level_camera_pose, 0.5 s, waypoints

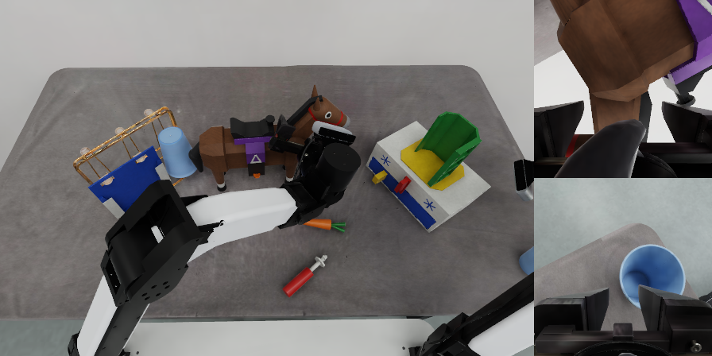R 592 559 241, 36 87 -34, -50 -13 -86, 32. L 70 503 437, -18 12 98, -86 -50 -10, 88. Camera 695, 0 85 52, 100 0 0
R648640310536587466450487414032 L517626359482512598414450490088

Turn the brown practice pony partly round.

R648640310536587466450488414032 L518625360483512598414450491047
